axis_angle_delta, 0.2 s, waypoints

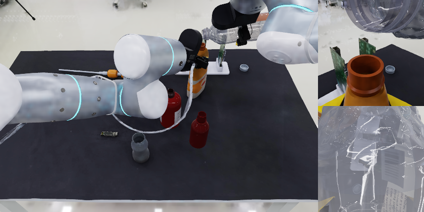R 818 -259 244, 51 -15 -84, 86 12 50, 73. L 798 -143 160, 64 -58 -51, -68 -74 -1, 38. Camera 116 19 689, 67 -2 -75, -5 -100 -2

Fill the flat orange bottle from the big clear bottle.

right position: 0.0 0.0 -0.2; rotation: -0.97 0.22 0.06 0.2; gripper: 3.1
left position: 0.0 0.0 0.0; rotation: 0.56 0.76 -0.35 0.1; gripper: 0.0
